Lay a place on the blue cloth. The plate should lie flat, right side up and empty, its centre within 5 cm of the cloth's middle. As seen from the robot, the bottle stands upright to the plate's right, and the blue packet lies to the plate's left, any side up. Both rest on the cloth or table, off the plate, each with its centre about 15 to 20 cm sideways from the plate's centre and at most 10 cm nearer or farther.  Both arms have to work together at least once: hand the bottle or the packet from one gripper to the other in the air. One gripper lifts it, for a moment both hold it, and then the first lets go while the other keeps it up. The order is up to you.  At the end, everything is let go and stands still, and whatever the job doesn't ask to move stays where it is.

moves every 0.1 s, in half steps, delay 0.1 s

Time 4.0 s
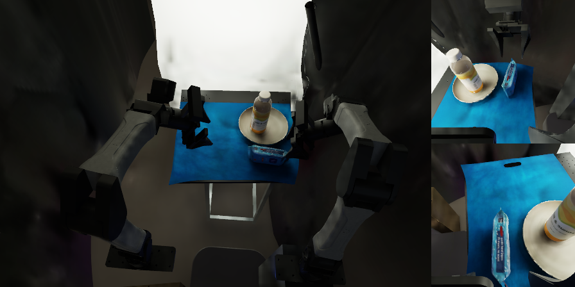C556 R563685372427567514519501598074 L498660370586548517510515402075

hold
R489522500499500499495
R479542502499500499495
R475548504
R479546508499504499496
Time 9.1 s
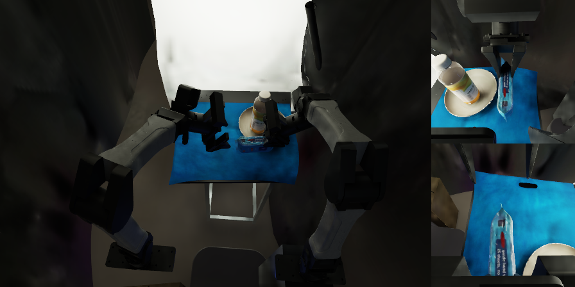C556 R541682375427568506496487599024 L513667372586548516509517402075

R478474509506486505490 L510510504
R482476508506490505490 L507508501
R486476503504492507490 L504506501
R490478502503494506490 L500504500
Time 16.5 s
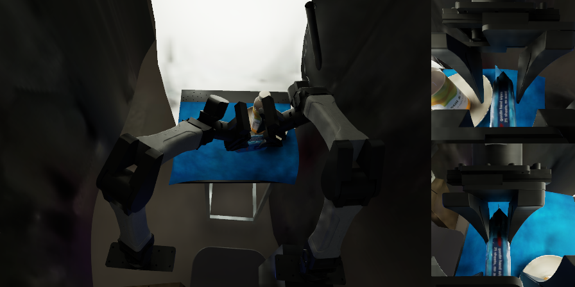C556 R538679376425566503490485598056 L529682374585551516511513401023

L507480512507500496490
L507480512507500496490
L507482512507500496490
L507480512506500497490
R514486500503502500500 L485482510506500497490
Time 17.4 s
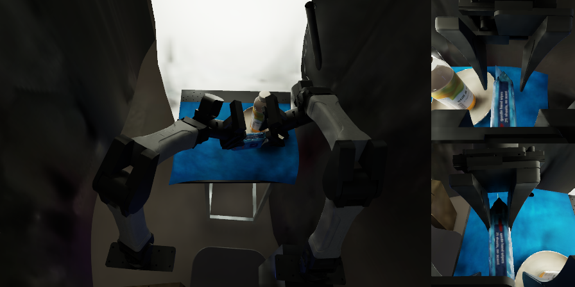C556 R541677378424565509498484599063 L521680377584550522516516403023

R513458509505536513500 L437504509497468494490
R510466515502544516500 L444506516497460494490
R512470519501552517507 L441508522496450493490
R514464529503556517507 L436506530496444493490
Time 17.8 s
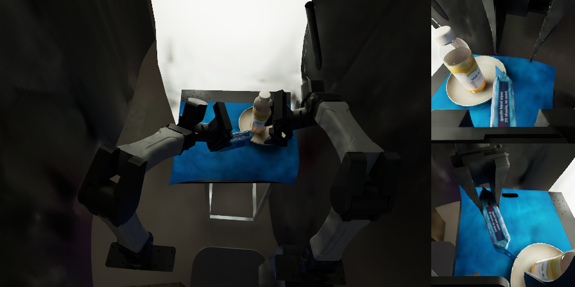C556 R543673378424560523517484597065 L512682377580549533530514406023

R514462535506556517509 L436504536497440494490
R515462539508558515500 L438504537498438493490
R518466539506560514500 L436504536498438493490
R518468539505562515500 L432506535497436492490
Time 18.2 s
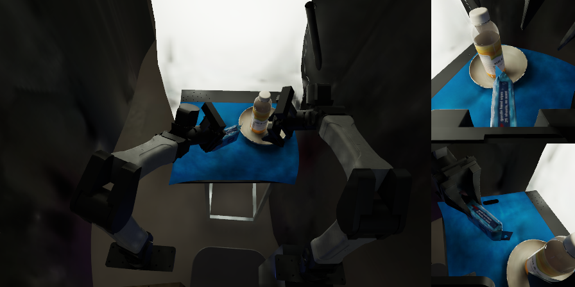C556 R544668381427553543541485590073 L504683381570549552553513416023

R518468539505562515500 L430504536497436492490
R515468536505562515500 L429504535497436492490
R514466535505562515500 L429506532498436493490
R514468535505564515500 L427508531498436493490
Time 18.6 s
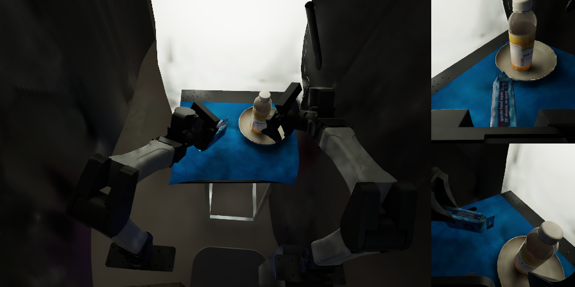C556 R545665385437547562565488575073 L495685386554550568574511433023

R517468535506564517500 L427512528498436493490
R518470533506564517500 L424516528500434492490
R521474533505564515500 L427538528500436492490
R521476530505560515500 L431556523498442493490
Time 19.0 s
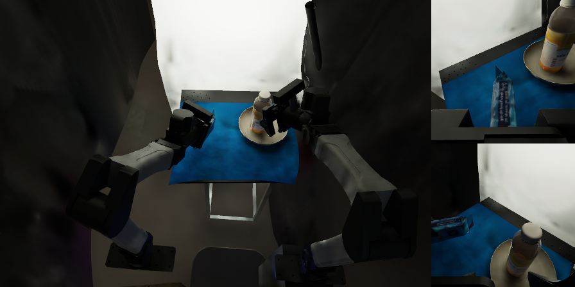C556 R545662389452542577583492556073 L486686389535549580589510455023

R522480523505550513500 L444562519497452494490
R522484523503548511500 L458570510494466495490
R522486523503546511500 L470566505497476494490
R518488522503542511500 L480558503498484496490
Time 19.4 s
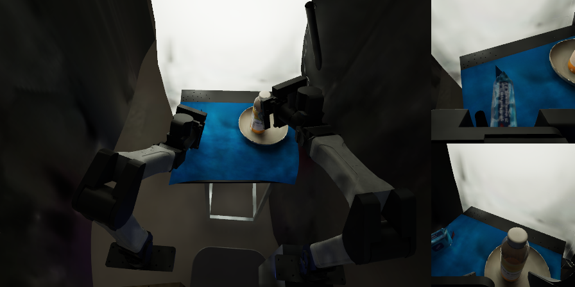C556 R546660392466539586592496538073 L481693391522550584595509469023

R516490521503536508500 L483548503498486496490
R515496522503528506500 L486534500498488496490
R512502525500522503500 L486524500501490496490
R509504528500518503500 L487524499498490496490
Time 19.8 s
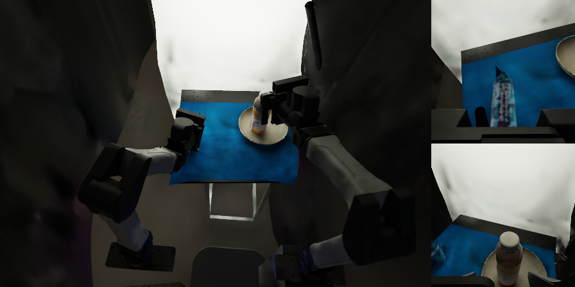C556 R547658394475536590596499527073 L481696392521549585595509471026

R505508530499514501500 L487526496497490497490
R502504530501514501500 L486528495496490499490
R501498531501512501500 L486530495496492499490
R501494525503510503500 L487526493496492499490
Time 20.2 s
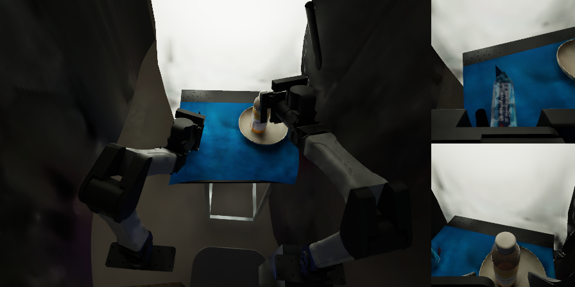C556 R547661396478537590597500524073 L480697392520548585596508473026

R503492520503510500500 L490518496496494499490
R505494515503508500500 L496504502
R503496514503508500500
R503496514501508501500
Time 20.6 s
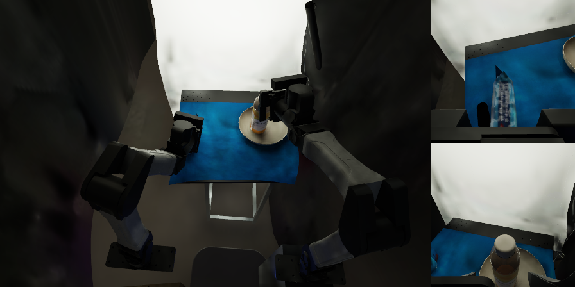C556 R547660397479537591597500523073 L479699392518549585597507476026

R503496514500508500500
R502498510
R502500504
R503504500
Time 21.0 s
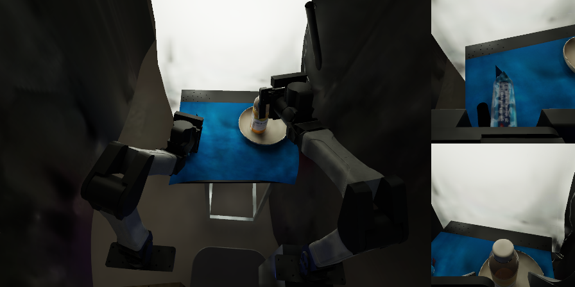C556 R547659399482536592598500520073 L479699392518549585597507476026

R503506500
R501504499
hold
hold
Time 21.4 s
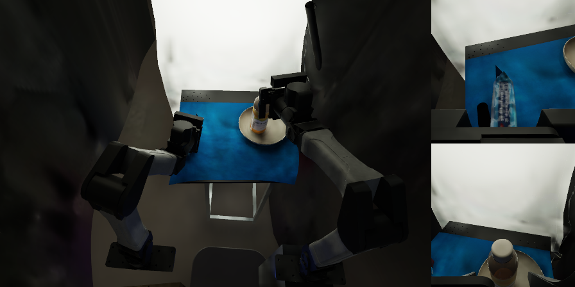C556 R547659399482536592598500519073 L479699392518549585597507476026

hold
R496508516 L500500500500502500537
R494516533 L500500500500502500537
R493522546 L501500499500502500529
R492524547 L504500498500502500507
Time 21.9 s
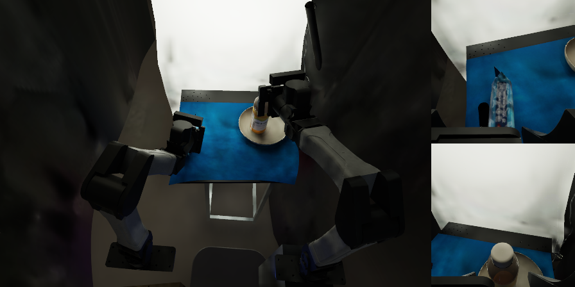C556 R546661403482537591598500519073 L478699392517549585597507476064

R493514546 L502482486
R493504546507498501500 L499464472
R496494537509498503500 L496440458
R497492530507498501500 L493418446
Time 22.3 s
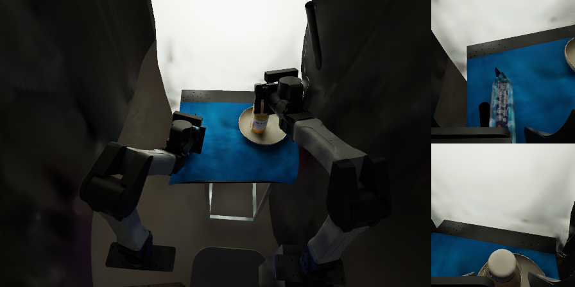C556 R545666409483539590598500519073 L478696391517549586597507476062

R497490524507498501500 L490422441
R498490520507498501500 L491458445492500503500
R499494513 L493480449486500506500
R500496508 L494488453486500506500
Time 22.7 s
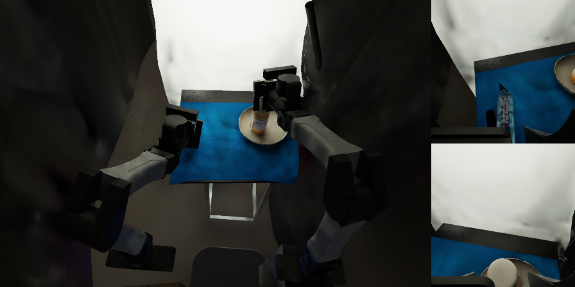C556 R545665412483538591598500519073 L477683387518545587597507476062

R499494507 L494476459489500503500
R499494507 L496458469
R500494506 L499456477
R500494506 L501462479
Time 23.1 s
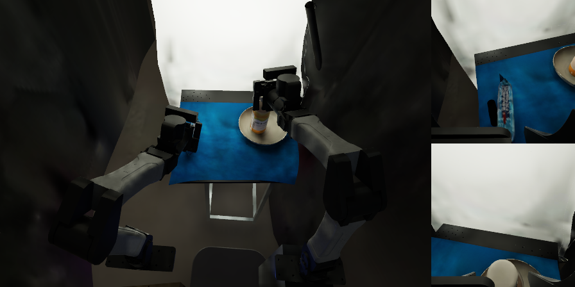C556 R545665412482537591598500519073 L475681383517549585597508476062

R500496503 L501468479
L501470479
L502468480
L504466481
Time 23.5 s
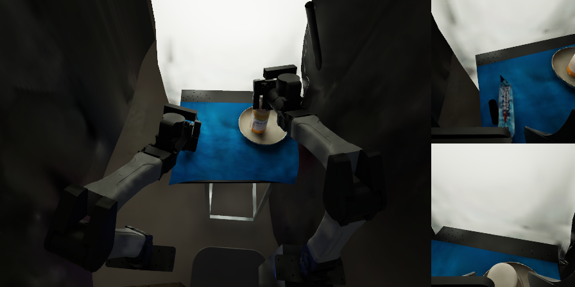C556 R544664413482536592598500519073 L475679381517550585597508476062

L504470484
R501504499 L504474487
R501504499 L504478487
R501504499 L504480487
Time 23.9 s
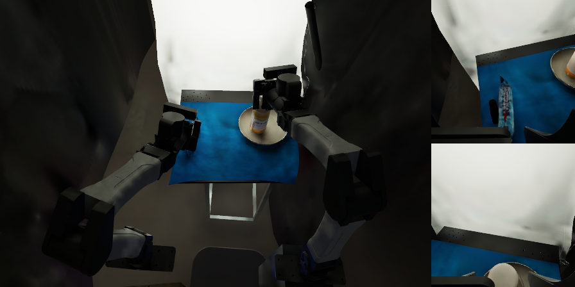C556 R544664413482536592598500520073 L475678381517551584597508476062

R501504499 L504478490
L504478490
R501504499 L504480493
R501504499 L501488496
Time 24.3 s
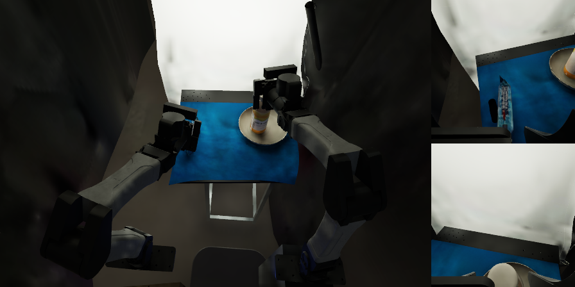C556 R544664413482536592598500520073 L476675380518549585597507476062

R501504499
R501504499 L499504499
R500504500
R500504500
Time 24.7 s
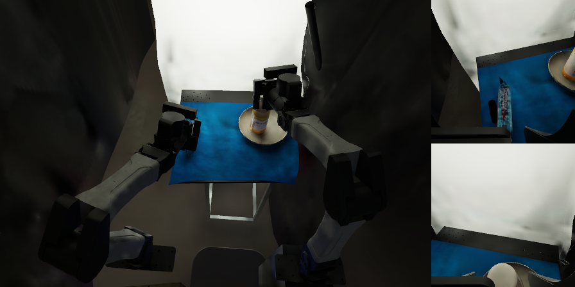C556 R544664413482536592598500520073 L475675379517550585597507476062

hold
hold
hold
hold
R500500497500500500460
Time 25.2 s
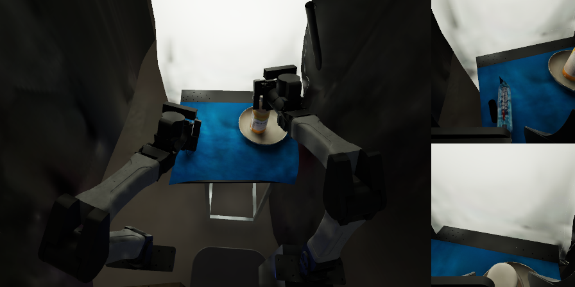C556 R544665413482536591598500520073 L475675379517550585597507476062

R499500499500500500460
R500500497500500500462
R499500499500500500483
R501500499500500500486
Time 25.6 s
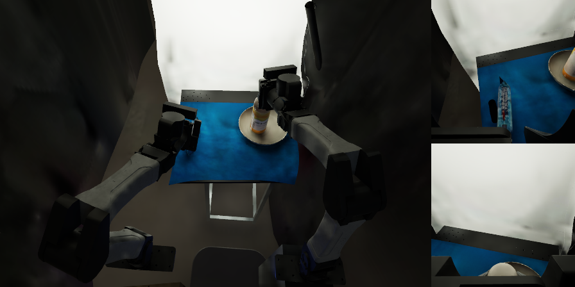C556 R544665413482536591598500520036 L475675379517550585597507476062

R501500499500502500486
R501500499500500500486
R501486496
R501472493
R502442489
R504416484
R505388480
R505362480507500501490
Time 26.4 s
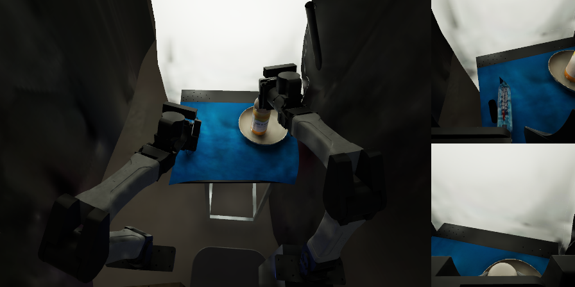C556 R545664411482542589598500520036 L475675379517550585597507476062

R504366484511500502490
R502380489517500502490
R502404489517500502490
R503426491514502502490
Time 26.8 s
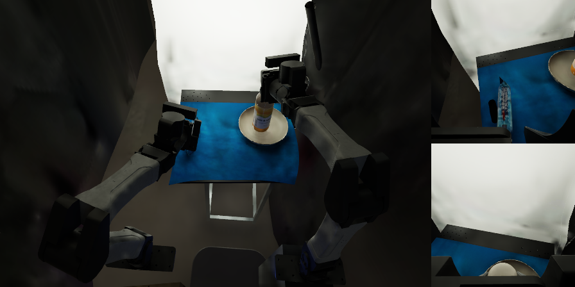C556 R545656411482542589598500520036 L475675379517550585597507476062

R501430493514502502490
R501426496516502504490
R501424499517500502490
R500432500516500504490
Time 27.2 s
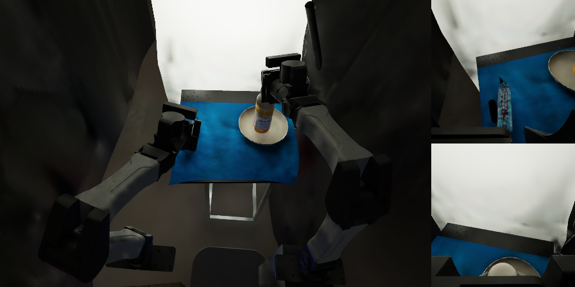C556 R545653409482542589598500520036 L475675379517550585597507476062

R500454503511500502490
R500486503
R499512504
R500520506
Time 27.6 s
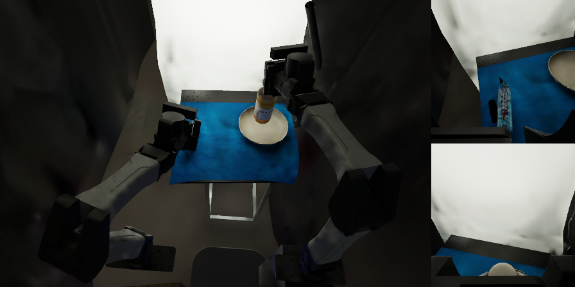C556 R545644409481535592598500520036 L475675379517550585597507476062

R500520506
R499520504
R499520504
R499520504
R499520504
R499518504
R499518504
R500512503
R500506500
